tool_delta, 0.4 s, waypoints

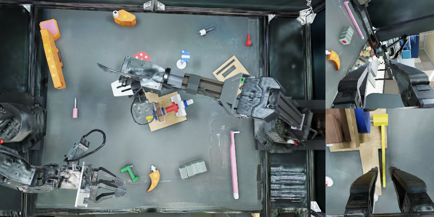R -30 792 102, 11 98 -17, -96 6 -28, 20. L -70 616 -173, 96 22 -14, 19 -95 -25, 36. Camera 846, 6 100 5, 100 -6 0

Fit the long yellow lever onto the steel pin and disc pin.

R503502495499500498500 L508498493504510476501
